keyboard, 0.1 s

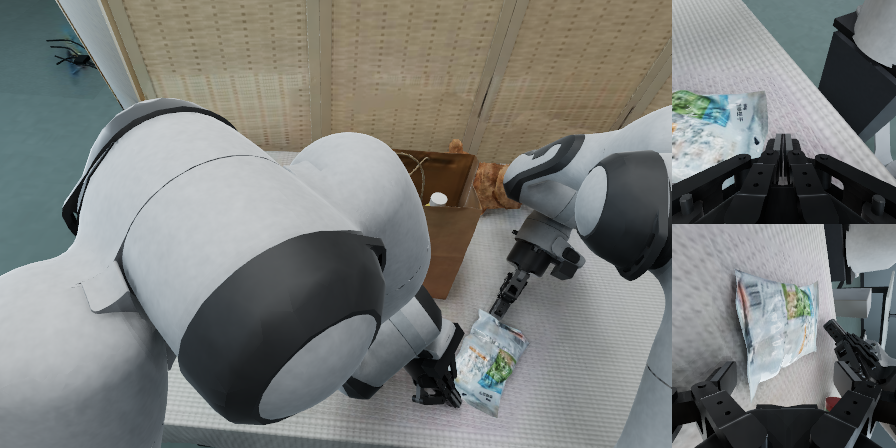R 350 743 374, -49 56 -66, -34 -83 -45, 85. L 236 763 217, 58 71 -40, -56 0 -83, 2. Camera 789, 2 78 63, 100 -3 0

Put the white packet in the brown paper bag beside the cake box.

R> a2 r1 s2 L> x2
